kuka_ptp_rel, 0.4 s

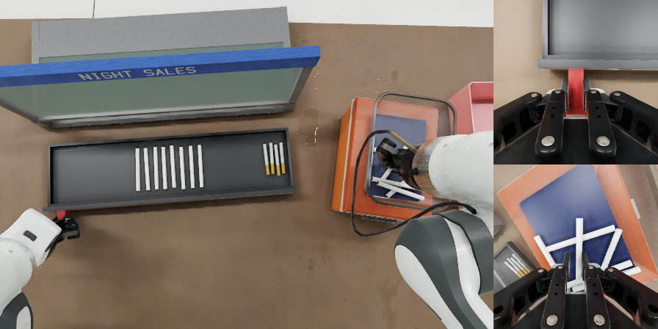R joints 19 -4 -6 -124 -2 129 52, 551 -272 175, 16 2 -99, -58 -81 -11, 19. L joints 0 -14 -6 -163 2 169 -10, 449 401 44, 34 3 -94, 9 -100 0, 18. Camera 446 18 877, 15 -2 -99, 0 -100 2

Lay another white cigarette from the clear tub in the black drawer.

R: PTP_REL {A1 -0.09, A2 -0.08, A3 0.07, A4 -0.19, A5 0.01, A6 0.21, A7 -0.05}
R: GRIP(17.0)
L: GRIP(0.0)
